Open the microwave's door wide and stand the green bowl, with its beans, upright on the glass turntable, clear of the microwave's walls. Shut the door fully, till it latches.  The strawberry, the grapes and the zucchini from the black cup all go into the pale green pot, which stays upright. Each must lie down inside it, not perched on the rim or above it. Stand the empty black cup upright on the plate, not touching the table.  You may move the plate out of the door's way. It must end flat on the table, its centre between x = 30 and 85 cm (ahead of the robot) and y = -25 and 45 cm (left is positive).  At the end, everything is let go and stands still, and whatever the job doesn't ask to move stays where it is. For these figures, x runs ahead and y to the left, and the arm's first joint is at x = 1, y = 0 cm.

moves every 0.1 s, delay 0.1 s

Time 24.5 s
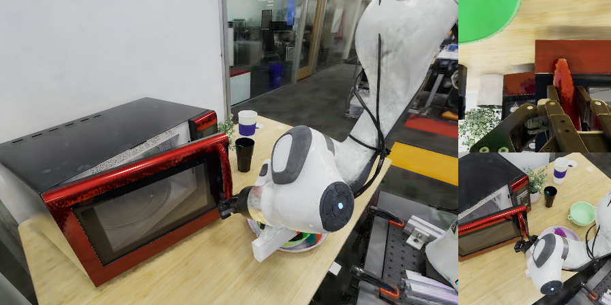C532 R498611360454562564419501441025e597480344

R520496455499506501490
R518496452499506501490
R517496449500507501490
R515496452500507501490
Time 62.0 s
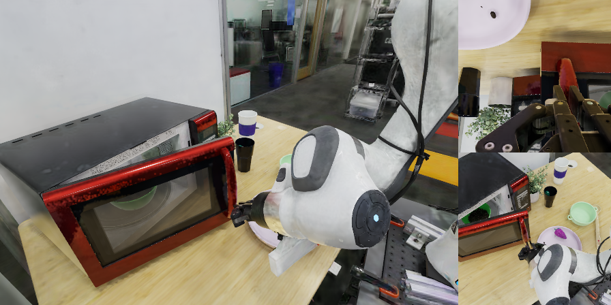C532 R504607357457563565418502443012e603476337

R467504533497498500500
R464507534497498500500
R468508525497499500500
R468508523497499500500
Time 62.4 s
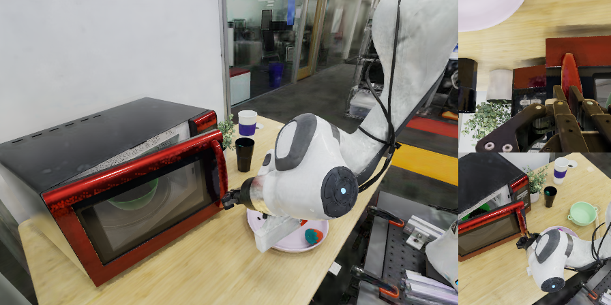C532 R498607368457563565418501443012e601477341

R469508520497498500500
R471507516497498500500
R473507515497498500500
R477506511497498500500
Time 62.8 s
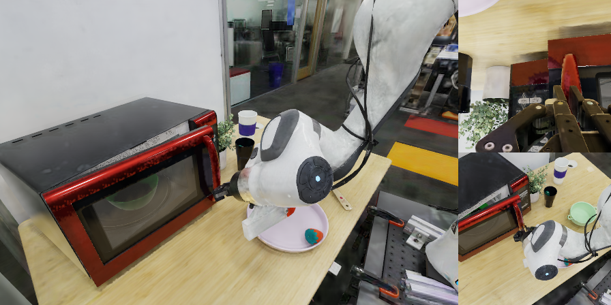C532 R493608373457563565417502444012e598479344

R479506508497498500500
R480506506498497500500
R481505505498497501500
R481505505498498501500
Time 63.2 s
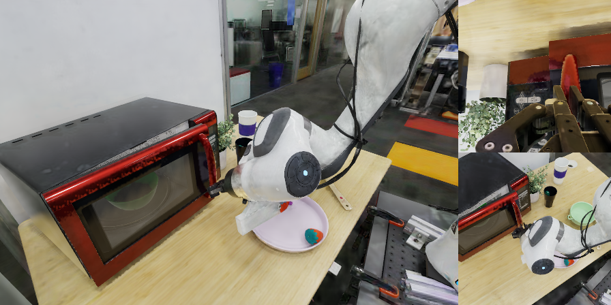C532 R491608376457563565417502444012e596481346

R481505505497498501500
R481505505497498500500
R481505505497498500500
R481505506498498500500
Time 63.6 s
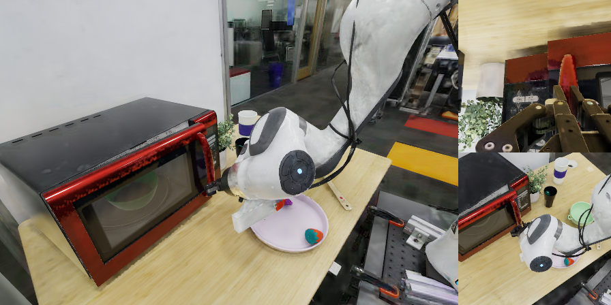C532 R488608377457563565417501444012e595482347

R481504508
R479504510
R478503512
R477503514
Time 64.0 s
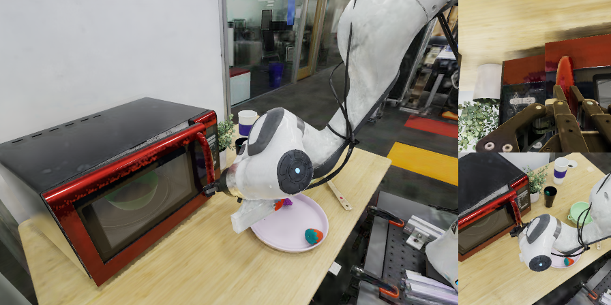C532 R488609377457564564418501443012e595482347

R475503515
R474503517
R473503519
R472503521
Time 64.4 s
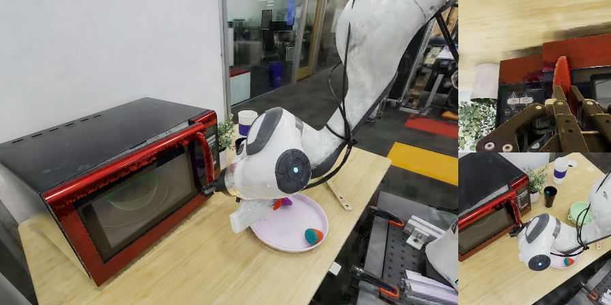C532 R487609377456564563418501442012e594483347

R471504523
R470504524
R469504526
R469504527
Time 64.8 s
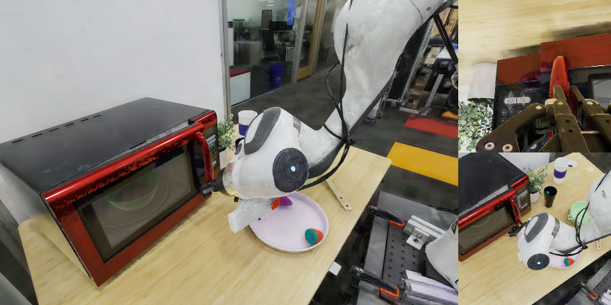C532 R485609377456564563419501442012e593483348

R467504528
R467504528
R468504527
R473504521
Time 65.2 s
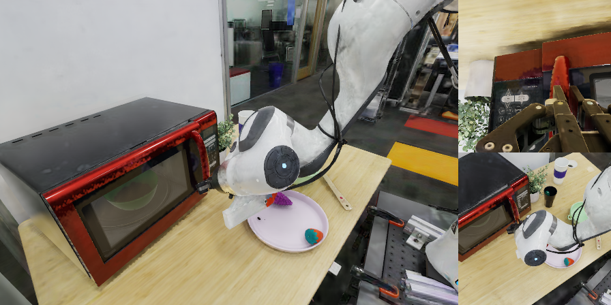C532 R482609381456564563418501442012e592485349

R480505512
R484503511
R486503509
R489503507
R491503505
R493502503
R496502501
R496502501
R496502501
R496502501
R496502501
R496502501
R496502501
R496502501
R496502501
R496502501
R496502501
R496502501
R496502501
R496502501
R496502501
R503493492
R509483483
R523478478496498496500
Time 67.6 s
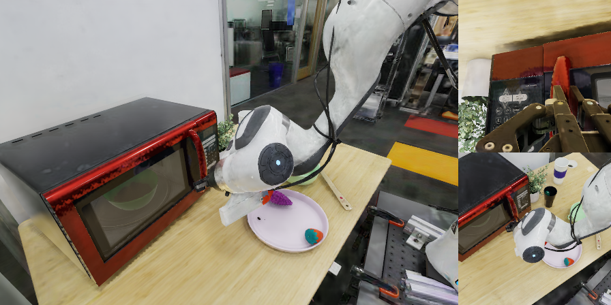C532 R481609381456564563419501442012e592485349

R537474474494497491500
R541475478494496489500
R547481488493495485500
R551490497492493481500
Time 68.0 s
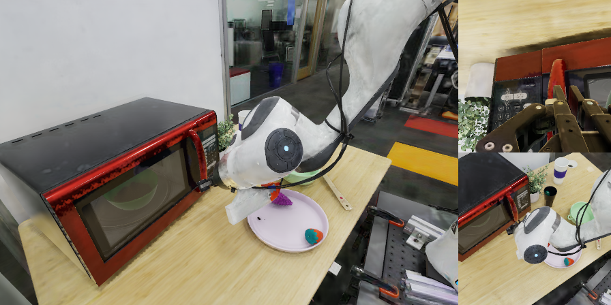C532 R487604376460571558420504440012e597481347

R554499503490492477500
R554503506489491476500
R555505507488490476500
R555506506488490476500
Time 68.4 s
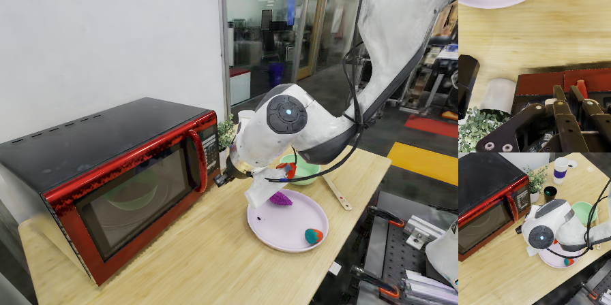C532 R498606379472583549426514434012e603477347

R556507505489490477514
R556507505489490478514
R546504502492492483511
R548503503493492484523
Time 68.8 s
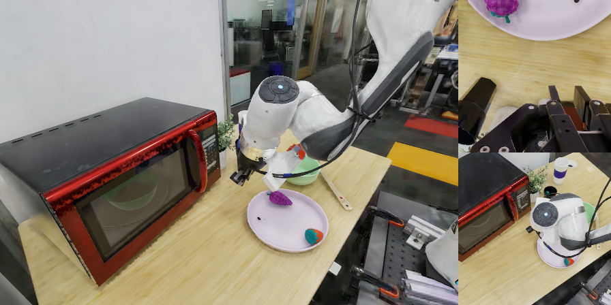C532 R511609383488592537436521426025e607475348

R550503504493493484519
R551504504493494484520
R541500502495495488515
R537499501496496489529
